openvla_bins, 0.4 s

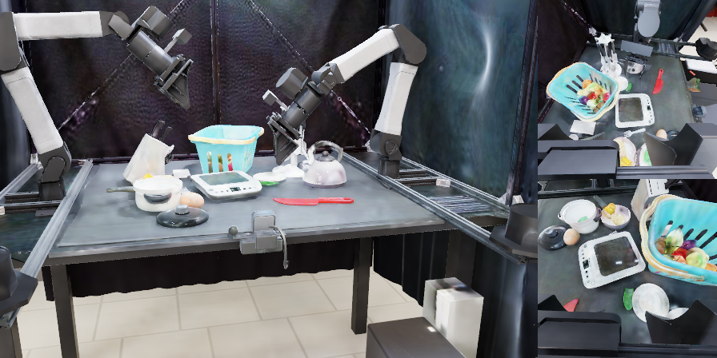R 30 -59 1347, -65 74 17, -4 -26 97, 74. L -225 -194 1258, 69 59 41, 35 22 -91, 73. Camera 373, 0 -97 -26

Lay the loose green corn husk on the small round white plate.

122 136 128 128 128 128 100 128 128 128 128 128 128 252
